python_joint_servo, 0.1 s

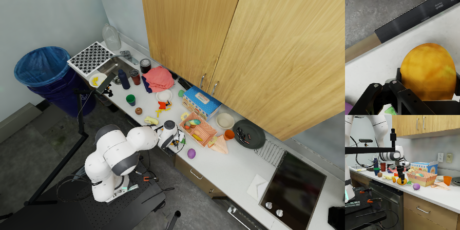R joints -23 17 18 -141 -19 161 30, 497 -21 34, 6 -2 -100, 29 96 0, 66. Camera 222 -325 1277, 30 35 -89, 77 -64 1
arm.servo_j([-0.402, 0.288, 0.319, -2.469, -0.340, 2.805, 0.519])
arm.gripper.move(0.066)

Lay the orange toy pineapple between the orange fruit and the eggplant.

arm.servo_j([-0.395, 0.293, 0.310, -2.473, -0.344, 2.819, 0.524])
arm.gripper.move(0.026)
